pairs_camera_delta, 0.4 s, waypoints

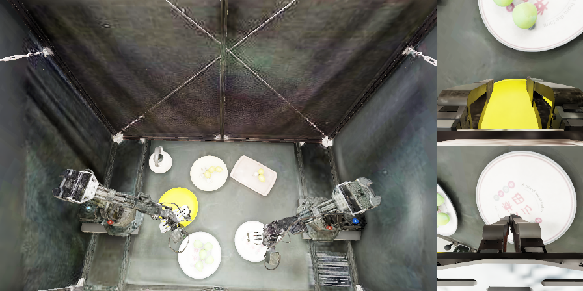R 164 428 1117, -33 55 77, 94 8 35, 0. L -147 358 1143, 44 48 76, -78 62 6, 42. Camera 1252, 0 -45 -89

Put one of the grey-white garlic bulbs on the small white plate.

R: position x=+51 y=+2 z=+16 rotation rx=+5.3 ry=-7.5 rz=-10.9 | L: position x=+6 y=-46 z=+19 rotation rx=-5.2 ry=-8.5 rz=-16.5 grip=+7
